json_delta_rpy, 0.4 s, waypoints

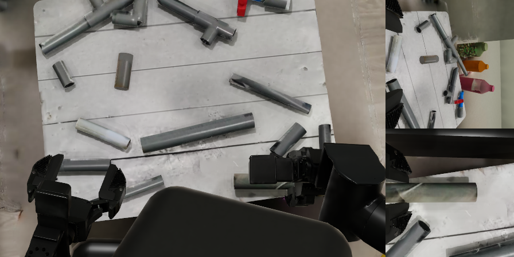R 248 -164 34, -1 14 -99, 100 1 0, 30. L 266 214 207, 80 -15 -58, -17 -99 1, 82. Camera 119 29 1308, 18 0 -98, 2 -100 0

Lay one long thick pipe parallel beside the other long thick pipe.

{"right": {"position": {"x": 19.6, "y": 100.1, "z": 35.2}, "rotation": {"roll": 0.0, "pitch": 0.0, "yaw": 11.0}, "grip": 0.24}}
